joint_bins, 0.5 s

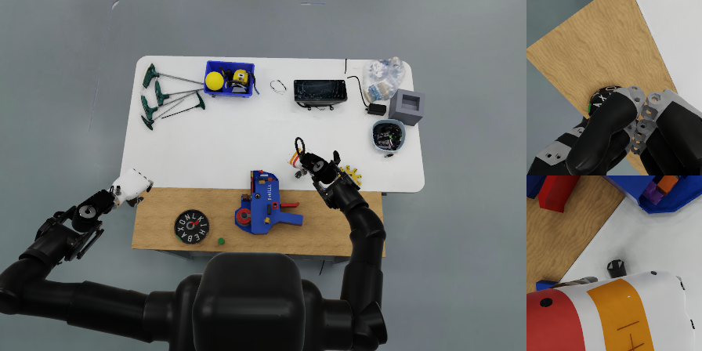R joints 61 -8 10 38 -126 17 17, 490 -149 56, -27 -4 -96, 72 66 -23, 36, tips -41 124 186, -43 179 202, -46 125 145, -65 132 133, -87 137 128. L joints -61 79 9 -97 107 5 -10, 339 372 187, -10 -18 -98, 87 -50 0, 20, tips 36 109 196, 39 166 208, 41 119 149, 61 124 139, 84 127 136. Camera 79 -25 1306, 29 1 -96, 4 -100 0

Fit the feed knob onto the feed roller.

121 142 125 103 125 113 133 114 128 128 128 128 128 128 128 128 128 128 128 128 128 128 128 128 128 128 128 128 128 128 68 128 128 128 128 128 128 128 128 128 128 128 128 128 128 128
